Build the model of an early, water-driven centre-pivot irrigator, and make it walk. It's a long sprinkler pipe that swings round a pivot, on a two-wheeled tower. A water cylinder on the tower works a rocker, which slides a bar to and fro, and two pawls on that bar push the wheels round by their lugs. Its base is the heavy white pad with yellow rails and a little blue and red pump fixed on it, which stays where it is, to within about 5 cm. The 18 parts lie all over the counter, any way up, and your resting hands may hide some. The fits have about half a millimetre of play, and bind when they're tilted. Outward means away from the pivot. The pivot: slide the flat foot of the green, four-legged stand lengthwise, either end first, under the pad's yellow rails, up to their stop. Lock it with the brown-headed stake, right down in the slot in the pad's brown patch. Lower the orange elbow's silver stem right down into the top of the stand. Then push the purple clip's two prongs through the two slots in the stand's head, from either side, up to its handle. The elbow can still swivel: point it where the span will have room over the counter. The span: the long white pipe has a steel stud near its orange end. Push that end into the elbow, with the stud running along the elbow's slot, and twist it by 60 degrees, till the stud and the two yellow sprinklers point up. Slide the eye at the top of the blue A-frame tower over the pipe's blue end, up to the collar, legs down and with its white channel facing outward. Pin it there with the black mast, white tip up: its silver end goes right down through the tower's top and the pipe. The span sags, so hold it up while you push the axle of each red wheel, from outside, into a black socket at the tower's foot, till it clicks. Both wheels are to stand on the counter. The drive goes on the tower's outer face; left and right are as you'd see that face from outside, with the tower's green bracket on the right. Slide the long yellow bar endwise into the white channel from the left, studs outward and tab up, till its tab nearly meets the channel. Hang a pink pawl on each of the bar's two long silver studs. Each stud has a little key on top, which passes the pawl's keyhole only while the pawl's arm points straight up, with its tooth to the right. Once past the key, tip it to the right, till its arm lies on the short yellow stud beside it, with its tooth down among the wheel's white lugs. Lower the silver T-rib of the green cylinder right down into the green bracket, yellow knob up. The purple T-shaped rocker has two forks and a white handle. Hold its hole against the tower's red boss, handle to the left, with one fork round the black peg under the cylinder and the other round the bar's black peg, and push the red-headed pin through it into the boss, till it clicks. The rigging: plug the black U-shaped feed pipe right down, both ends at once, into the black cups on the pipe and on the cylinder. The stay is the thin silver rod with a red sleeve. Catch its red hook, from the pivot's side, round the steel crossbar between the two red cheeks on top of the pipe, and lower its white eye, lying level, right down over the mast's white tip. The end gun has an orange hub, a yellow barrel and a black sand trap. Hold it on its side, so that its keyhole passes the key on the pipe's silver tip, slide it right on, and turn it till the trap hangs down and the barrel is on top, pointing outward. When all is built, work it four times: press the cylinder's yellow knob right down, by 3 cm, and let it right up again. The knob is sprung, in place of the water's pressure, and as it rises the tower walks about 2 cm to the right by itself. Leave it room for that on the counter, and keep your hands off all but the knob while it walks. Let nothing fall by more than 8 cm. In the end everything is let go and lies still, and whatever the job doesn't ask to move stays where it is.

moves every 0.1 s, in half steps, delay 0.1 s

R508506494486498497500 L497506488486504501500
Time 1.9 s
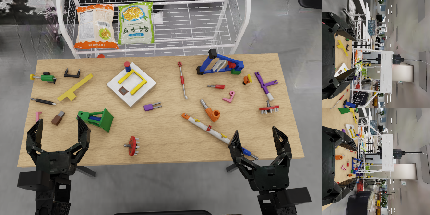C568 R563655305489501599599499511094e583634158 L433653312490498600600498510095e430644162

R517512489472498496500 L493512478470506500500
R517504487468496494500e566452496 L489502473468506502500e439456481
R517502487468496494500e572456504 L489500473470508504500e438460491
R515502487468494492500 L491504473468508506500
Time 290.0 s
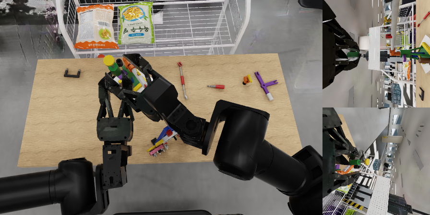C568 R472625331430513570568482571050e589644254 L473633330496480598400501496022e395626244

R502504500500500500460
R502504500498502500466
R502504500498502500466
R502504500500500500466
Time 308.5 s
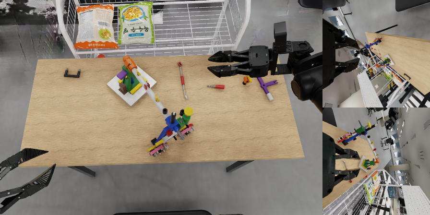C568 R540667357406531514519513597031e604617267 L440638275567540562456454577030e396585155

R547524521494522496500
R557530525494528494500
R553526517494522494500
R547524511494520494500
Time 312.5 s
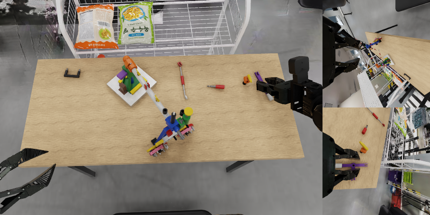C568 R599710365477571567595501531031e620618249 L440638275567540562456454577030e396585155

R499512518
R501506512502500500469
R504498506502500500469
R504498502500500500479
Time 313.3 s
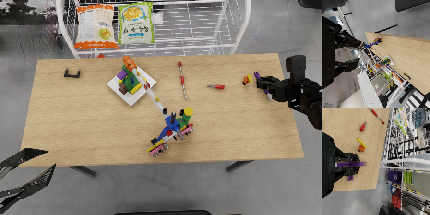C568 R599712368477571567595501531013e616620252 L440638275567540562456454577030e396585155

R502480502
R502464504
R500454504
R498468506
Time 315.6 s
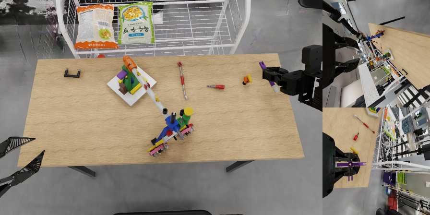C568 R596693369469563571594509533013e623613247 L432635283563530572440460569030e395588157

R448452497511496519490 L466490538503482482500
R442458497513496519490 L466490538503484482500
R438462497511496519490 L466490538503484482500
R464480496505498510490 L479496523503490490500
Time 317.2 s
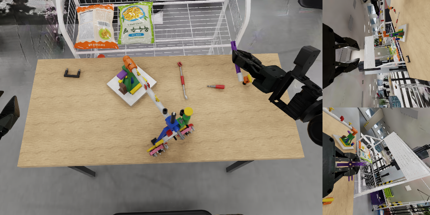C568 R558661366448525582581545538013e626616239 L411629312532501595406491532030e386601171

R465474486501500512490 L508510529501490490500e493524526
R461458484501504518490 L510518541503484484500e488532541
R449450479501502522490 L522520545503486482500
R469472486501500514490 L512514529503492490500
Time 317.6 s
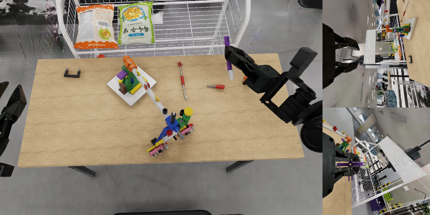C568 R550653363447517583576554537013e626617238 L411631320522497597402500522030e383606178

R473470486501502514490 L519514525501492490500
R465456480501504520490 L522520533501486484500
R453444475501502522490 L536522538501488480500
R471468484501502514490 L523518521499494488500
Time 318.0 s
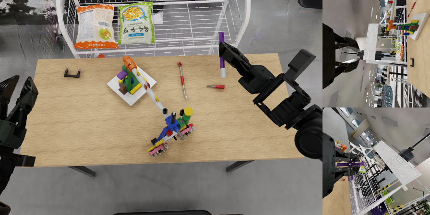C568 R544644360447510584569562536013e626618237 L415635327512494599401510513030e381610188

R475466481499502514490e497514490 L527512520497498488500
R473456474495504518490 L535512526493496482500
R464440470497504522490 L546512529491498477500
R477464481497502514490 L531504516497500486500
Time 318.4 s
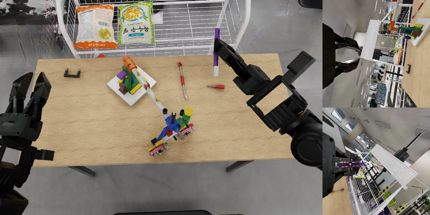C568 R538635356448505586562571533013e626619235 L421638332508497600403522508030e381615195

R476474471497502514490 L535502514497500484500
R474466459495504520490 L547508521491496477500
R469464452495502520490 L553502521491496477500
R477478449497504518490 L561498519493498474500
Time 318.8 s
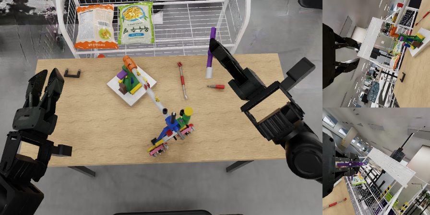C568 R533628350450501587554579530013e626620233 L428640335505501600407536504030e385624198

R479494443497504518490 L569498518492496469500
R482506457495500514490 L553498511493498478500
R491506481498500506490 L555492511493498478500
L563496512490496471500
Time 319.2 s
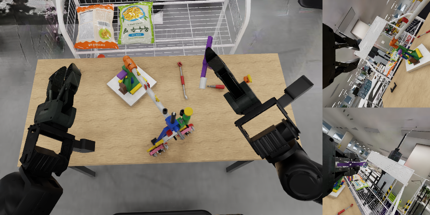C568 R530626341452498588546585527013e626622230 L439641339502506600415552499030e392635202

L556490507495500478500
L554490507495498480500
L564494508489496473500
L556490503493498478500
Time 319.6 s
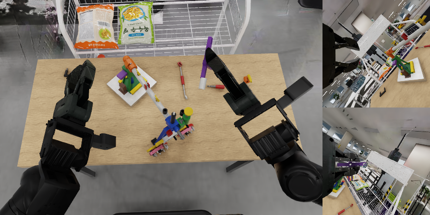C568 R530626341452498588546585527013e626623230 L451640341501513599426567492030e400644207

L554488503491512489500
L568492502484524493500
L548484503490518495500
L546482501490518495500
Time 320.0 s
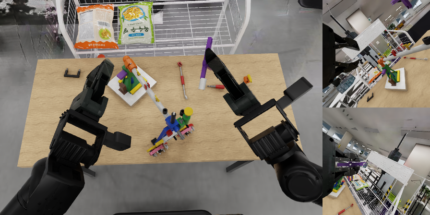C568 R530626341452498588546585527013e626623230 L463640341512522597432573492030e404647213

L562486497484524495500
L544480498492518498500
L542480496490518495500
L561484489484524493500
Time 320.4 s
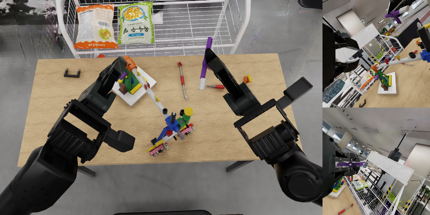C568 R530626341452498588546585527013e626623230 L474638340527530591434575495030e403645220

L540480496492516498500
L541482490490518497500
L557482481482526495500
L539482488490518497500
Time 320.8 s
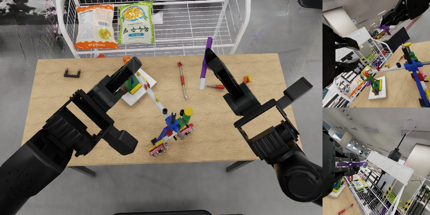C568 R530626341452498588546585527013e626623230 L486635337543538582437577497030e403643227

L535480484497516510500
L552480469499522520500
L539478480501516514500
L538476472501516516500
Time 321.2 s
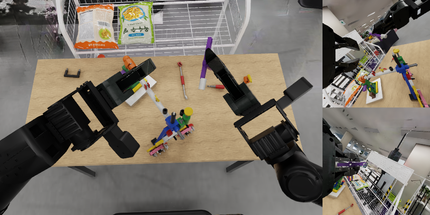C568 R530626341452498588546585527013e626623230 L494631333550545574431572503030e403639236

L544474458501522524500
L536474470503518516500
L530476468503516516500
L537476454499522522500
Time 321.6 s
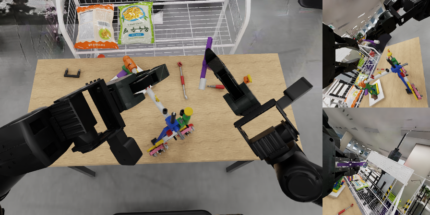C568 R530626341452498588546585527013e626623230 L501627327553550569424564511030e404636244

L532474466501518516500
L530476472503516516500
L540480458501522522500
L534480470501516516500
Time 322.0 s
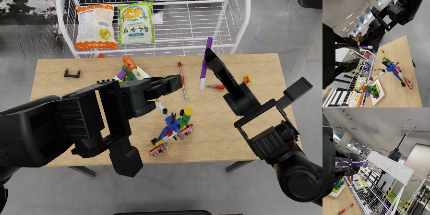C568 R530626341452498588546585527013e626623230 L508623317554559560418552523030e408629254

L535498488501514516500
L540512492501518520500
L538512496501518518500
L524514505499510512500
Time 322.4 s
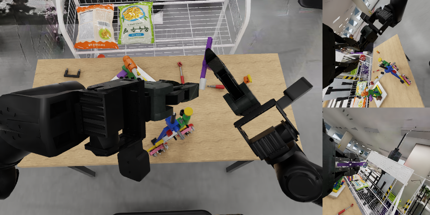C568 R530626341452498588546585527013e626623230 L516622314553566553415541534030e414624264

L513518513500504506500
L509518511500504504500
L510514509e500490506
L508510508500502502500e500488506
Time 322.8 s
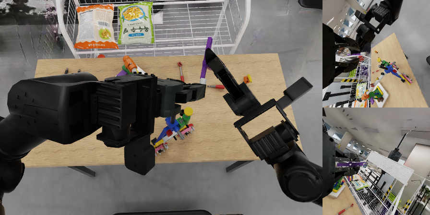C568 R530626341452498588546585527013e626623230 L519625315552568551415537537030e417622266

L503512510500502504500
L506512508
L508510508500502504500
L504506504
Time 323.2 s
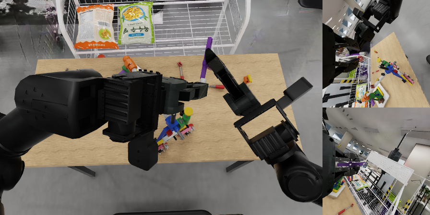C568 R530626341452498588546585527013e626623230 L521627317552569550415536539030e417621268

hold
hold
hold
L512512505498498496500
L519522511496496492500
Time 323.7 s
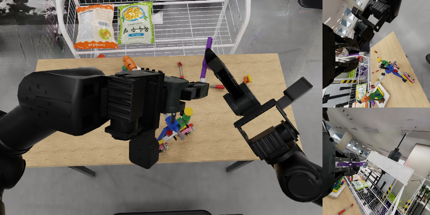C568 R530626341452498588546585527013e626623230 L522628318552569550415536539030e418621268

L518524509494498492500
L514518509496498496500
L510514509
L510512507498500498500
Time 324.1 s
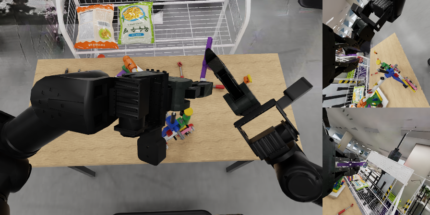C568 R530626341452498588546585527013e626623230 L525632320554568549416540537030e420624267

L508510508
L508512506
L508512506
L508512506
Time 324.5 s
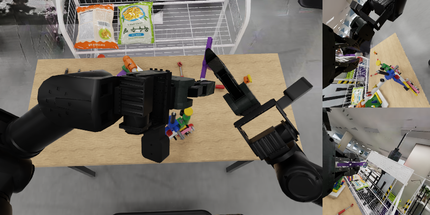C568 R530626341452498588546585527013e626623230 L527634321555568549416541537030e421624267

L504506504498500500470
L502504500498500500470
L500500500500500500480
L500500500500500500488
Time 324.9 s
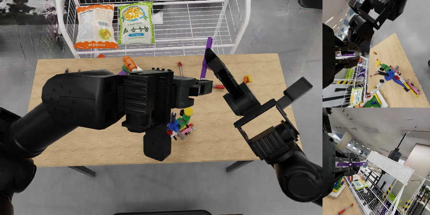C568 R530626341452498588546585527013e626623230 L527635322555568548416541536013e422625268

L500500500500500500488
L500500500502500500488
hold
hold
hold
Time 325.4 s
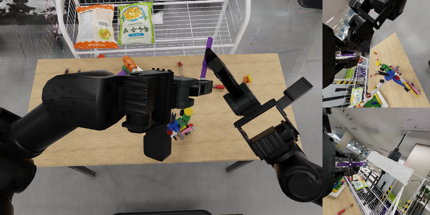C568 R530626341452498588546585527013e626623230 L527635322555568549416541537013e422625267

hold
R500500500500500500514
R500500500500500500510
R500500500500500500508
hold
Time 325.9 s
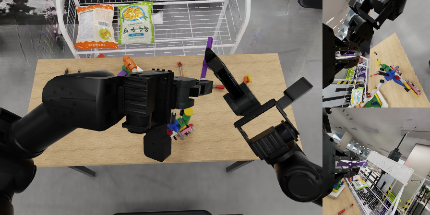C568 R530626341452498588546585527021e626623230 L528635322555568549416541537013e422625267

hold
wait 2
R507500490
R511500481
R509500486
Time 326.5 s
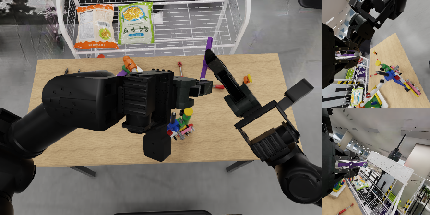C568 R530626339452498588546585527022e626622229 L527635322555568549416541537013e422625267

R507498486
R511498485
R511498487
R509498488
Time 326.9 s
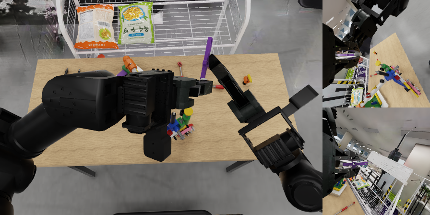C568 R532626336452498588546585527022e628619227 L527635322555568549416541537013e422625267

R509498488
R509498488
R509498488
R504498494
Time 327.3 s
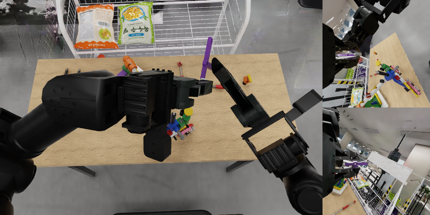C568 R533626334452498588546585527022e630616226 L527635322555568549416541537013e422625267

hold
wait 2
R511498485510496495500
R518498467523490487500
R524514467527490483500
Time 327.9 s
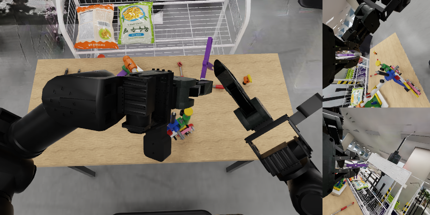C568 R535625331450493586547582534022e631613224 L527635322555568549416541537013e422625267

R528524473529490484500
R529534490529490482500
R528540506529490482500
R525542513531490482510
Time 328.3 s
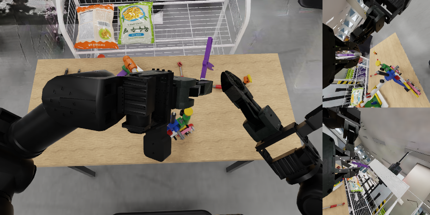C568 R539628326441480578551565556022e632611222 L527635322555568549416541537013e422625267

R523542517531490482510
R523540521531490482507
R523538523531490482500
R521538525531490482500
